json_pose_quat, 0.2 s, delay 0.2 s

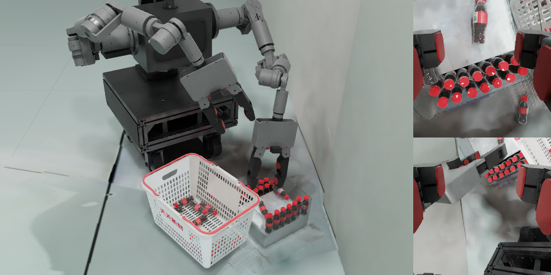R 533 23 430, 12 46 -88, -42 -78 -46, 106. L 589 147 111, 17 -24 -96, -25 -95 19, 106. Camera 1719 -737 1317, -73 39 -56, 47 88 0
{"right": {"position": [0.533, 0.023, 0.430], "rotation": [0.245, -0.943, 0.224, -0.003], "gripper": 0.106}, "left": {"position": [0.589, 0.147, 0.111], "rotation": [0.109, 0.982, -0.115, 0.100], "gripper": 0.106}}

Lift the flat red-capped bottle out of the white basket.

{"left": {"position": [0.584, 0.172, 0.219], "rotation": [0.223, 0.969, -0.030, 0.099]}}
